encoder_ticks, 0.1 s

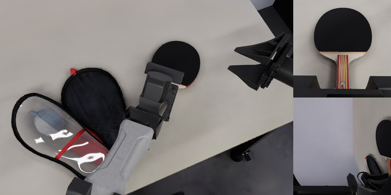R joints -29 97 49 34 -63 89, 406 -280 210, 82 56 -11, -20 10 -97, 59. L joints -40 130 94 -11 0 0, 427 -103 13, 52 -44 -74, -64 -77 1, 26. Camera 137 37 841, 37 -13 -92, -33 -94 0
1720,3150,2604,2435,1332,3061,59,1596,3531,3112,1925,2052,2047,26

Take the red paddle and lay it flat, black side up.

1720,3150,2604,2435,1332,3061,60,1596,3534,3109,1931,2051,2047,0
